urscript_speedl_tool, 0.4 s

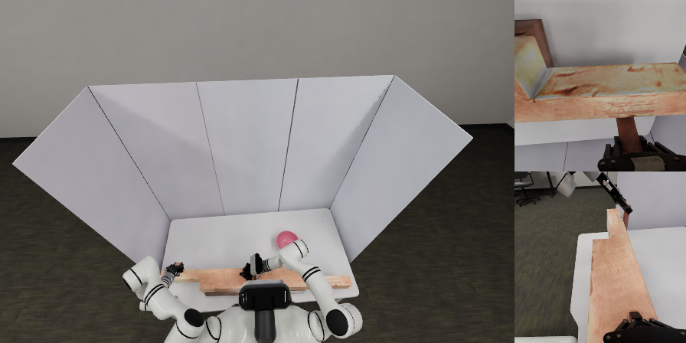R -78 1264 355, -72 70 -2, -3 0 100, 0. L -434 1238 395, -2 73 69, -100 -1 -2, 30. Camera 1421, 0 75 66, 100 -1 0

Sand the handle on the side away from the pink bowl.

speedl(in_tool([0.000, 0.000, 0.000, 0.00, 0.00, 0.00]), a=5) # right
rq_move(255) # right
speedl(in_tool([0.000, -0.051, 0.001, 0.01, 0.02, 0.00]), a=5) # left
rq_move(255) # left
